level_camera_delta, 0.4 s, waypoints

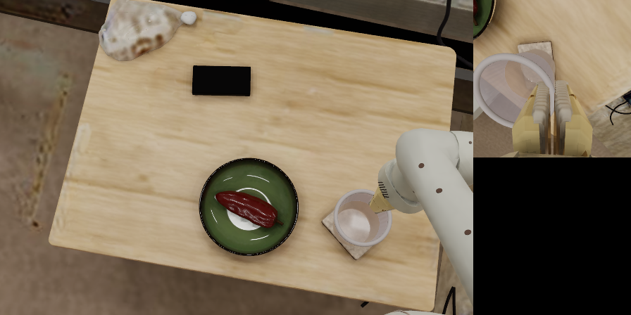R 270 1113 219, -12 99 -8, 82 14 55, 12. Camera 1233, 0 96 27, 100 0 0

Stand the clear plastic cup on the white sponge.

R502501499500500500522
